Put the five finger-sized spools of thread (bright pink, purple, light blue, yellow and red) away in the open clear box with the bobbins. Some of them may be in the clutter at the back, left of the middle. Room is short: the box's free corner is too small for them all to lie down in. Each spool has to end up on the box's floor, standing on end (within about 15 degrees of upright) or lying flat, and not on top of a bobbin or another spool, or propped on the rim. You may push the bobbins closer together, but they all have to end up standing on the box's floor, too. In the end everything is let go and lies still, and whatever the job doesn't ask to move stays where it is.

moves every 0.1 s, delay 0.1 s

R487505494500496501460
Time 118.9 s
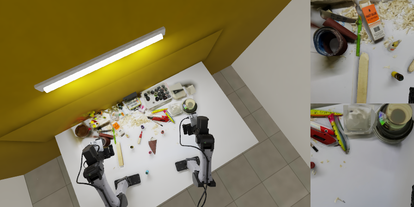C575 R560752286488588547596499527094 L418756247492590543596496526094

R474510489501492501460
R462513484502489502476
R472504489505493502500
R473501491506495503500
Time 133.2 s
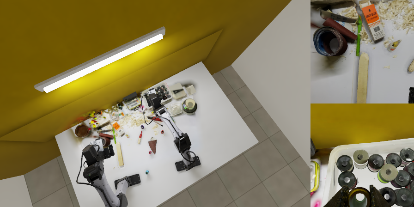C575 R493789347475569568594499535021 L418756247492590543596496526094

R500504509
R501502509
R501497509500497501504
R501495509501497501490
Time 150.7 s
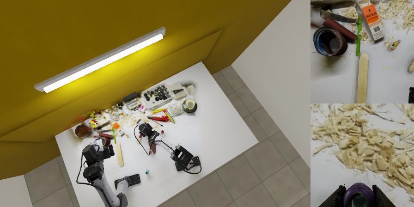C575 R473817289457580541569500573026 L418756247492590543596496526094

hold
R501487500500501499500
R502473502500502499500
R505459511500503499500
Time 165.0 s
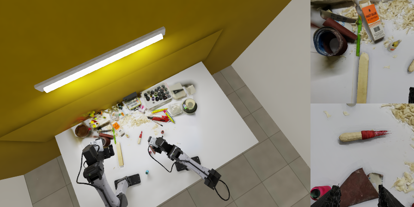C575 R496791254441578522538503592037 L418756247492590543596496526094

R511500455499499497500
R511498468
R509503474500502498500
R508510478500503497500
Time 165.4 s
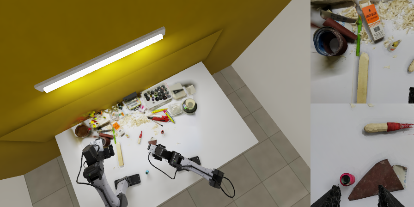C575 R496792242441579517532504595037 L418756247492590543596496526094

R507510480500502497500
R503509490501504499500
R500507500502505501500
R498509502503505502500
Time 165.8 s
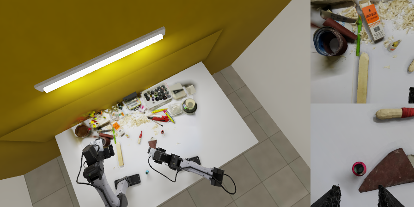C575 R497797235444582514531505595037 L418756247492590543596496526094

R495507503503504503500
R494504503504504503500
R494498503504503504500
R494498503504503504500
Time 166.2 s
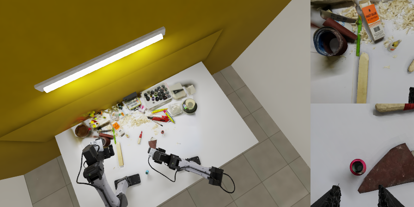C575 R497802235445582515533504594037 L418756247492590543596496526094

R495499504503503503500
R495501504503503502500
R495502503503503502500
R496499503503503503500
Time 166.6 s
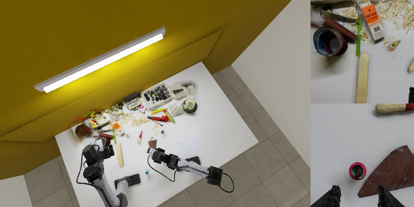C575 R496804236445582516533504594037 L418756247492590543596496526094

R497496502503503503500
R497493502503503503500
R498493502503503502500
R499493502503502502500
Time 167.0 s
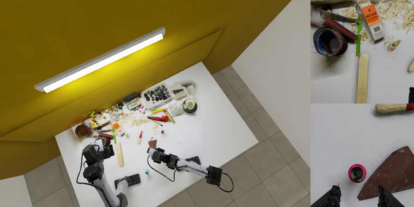C575 R495805236445582516533504594037 L418756247492590543596496526094

R499494502503502502500
R499494502503502502500
R499494502503502502500
R499494502503502502500
R499494502502502502500
R499494502502502502500
R500494501502502502500
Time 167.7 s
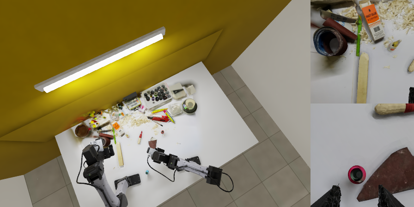C575 R495805236444581517534503594037 L418756247492590543596496526094

R500494501502502502500
R500495501502502502500
R500495501
R499494501
R499494501
R499493501
R499493501
R499493501
R499494501
R499494501
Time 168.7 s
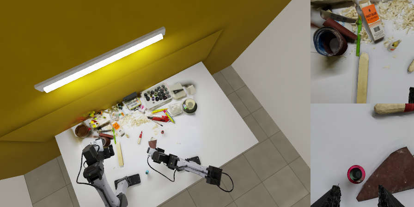C575 R495805236445581518534503594037 L418756247492590543596496526094

R499494501
R499494501
R499494501
R499494501
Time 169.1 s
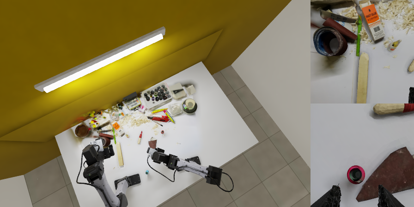C575 R495805236445581519534502594037 L418756247492590543596496526094

R500495501
R500496501
R500496500
R500497500
R500497500
R496507501500501500514
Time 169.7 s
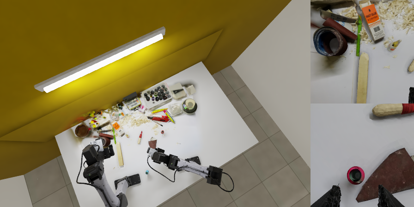C575 R495805236444581519535502594037 L418756247492590543596496526094

R492515501501501500514
R493516501501501500508
R493518501
R492514502
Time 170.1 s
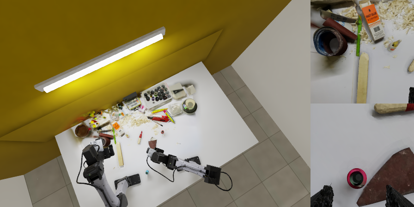C575 R494808236445581520535501594050 L418756247492590543596496526094

R491514502
R492513502
R493511502
R493509502
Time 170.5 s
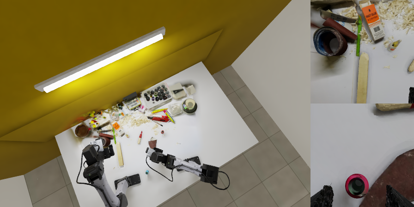C575 R492813236444581520535501593050 L418756247492590543596496526094

R494509501501501500500
R496508501
R497508501
R498509502
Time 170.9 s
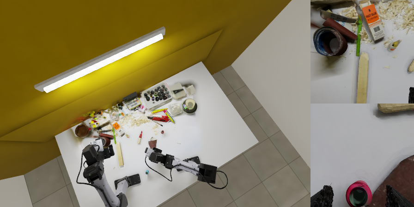C575 R490815236444580521536501593050 L418756247492590543596496526094

R498508501
R499506501
R500504500
R500504500
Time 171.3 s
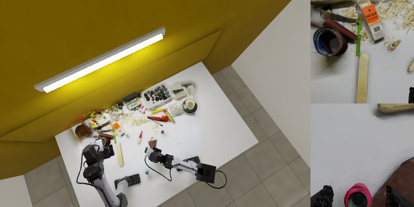C575 R489816237444580521536501593050 L418756247492590543596496526094

R501504500
R501504500
R501505500
R502505500
R502505500
R502505500
R501504500
R501504500
R501504500
R501504500
R501504500
R501503501
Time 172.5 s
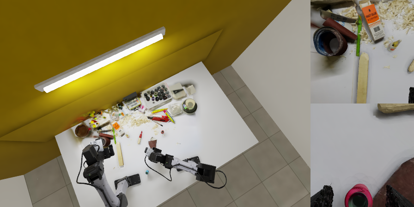C575 R489816237444580521536501593050 L418756247492590543596496526094

R501502500
hold
hold
R500501500500501500460
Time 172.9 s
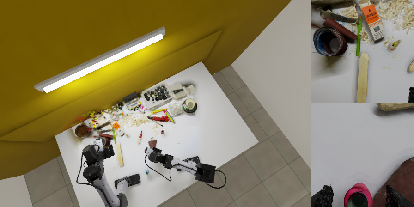C575 R490817237444580521536500593050 L418756247492590543596496526094

R500501500500501500460
R500501500500500500480
R501501501500500500489
R501501501500500500489
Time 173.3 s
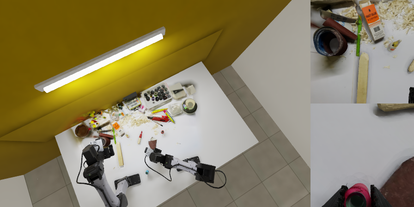C575 R489817237444580522537500593023 L418756247492590543596496526094

R501501501500500500489
hold
hold
hold
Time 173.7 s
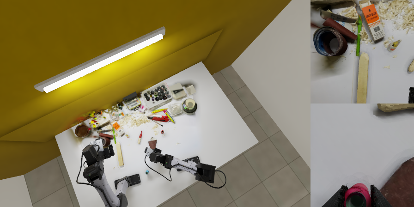C575 R489817237444580522537500593023 L418756247492590543596496526094

hold
R501488501500504499490
R501476502500507499490
R502462511500511499490
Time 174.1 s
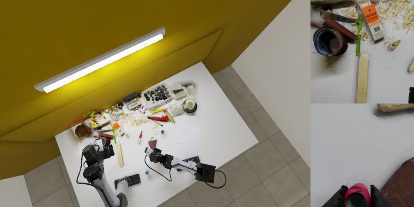C575 R490817237445580522538500593023 L418756247492590543596496526094

R500449519501513500490
R501447534501514500490
R505454546501515498490
R510468552500514497490
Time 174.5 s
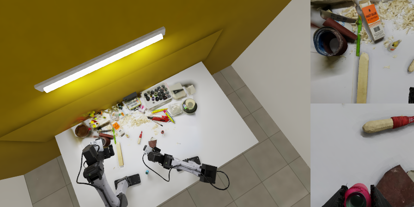C575 R487803243446579529548501588023 L418756247492590543596496526094

R510480548500511496490
R508488542499507495490
R505489539499505496490
R501486540499504498490
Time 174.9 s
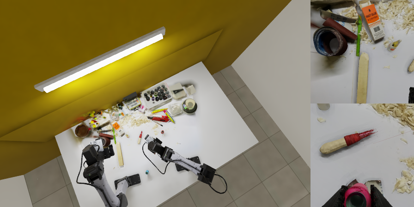C575 R490798260453580538562498579023 L418756247492590543596496526094

R499484540499504500490
R498487526
R497487526499501500490
R497487529499502500490
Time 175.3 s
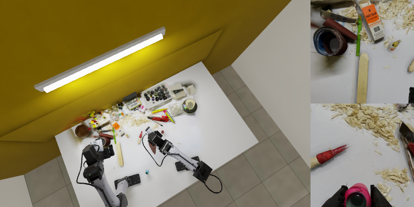C575 R491796273458580542568497573023 L418756247492590543596496526094

R498485540499504500490
R499487529
R499487528499502500490
R498488530498502500490
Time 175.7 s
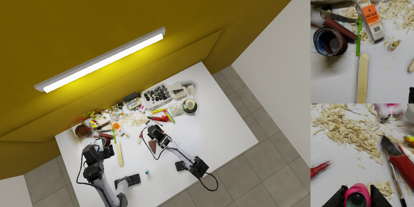C575 R491794284461580545572497569023 L418756247492590543596496526094

R498486540498504500490
R499489529
R500489527499502500490
R500489529498503500490
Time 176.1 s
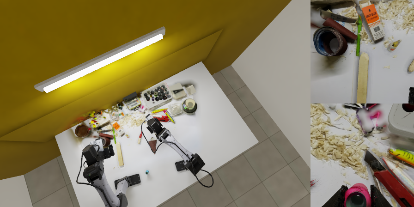C575 R491792295464580548577497564023 L418756247492590543596496526094

R500487540499505500490
R500489530499503500490
R501490529498503500490
R501490531498503499490
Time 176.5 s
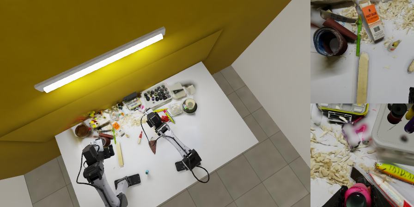C575 R491790306466580550580497559023 L418756247492590543596496526094

R501488541498505500490
R503491529498504500490
R504493527498504499490
R503493529497504499490
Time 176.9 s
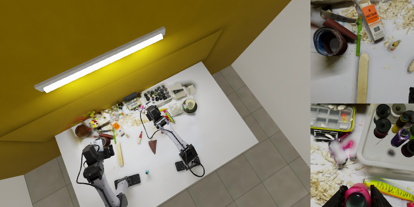C575 R491788317469579552584497555023 L418756247492590543596496526094

R501491538498505500490
R504498540498506500490
R506504533497505499490
R504507524497504499490
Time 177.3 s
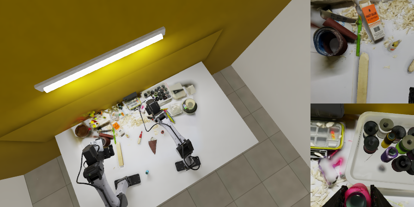C575 R490786330471579554586497550023 L418756247492590543596496526094

R502511516497502499490
R502511511497501500490
R501511509
R501508510
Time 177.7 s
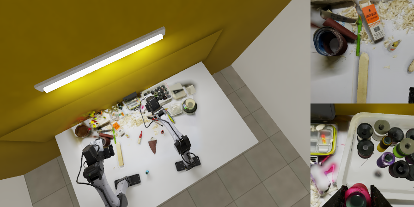C575 R490791334474581553587497549023 L418756247492590543596496526094

R499505510
R498501509
R497500510
R497500510501500503490
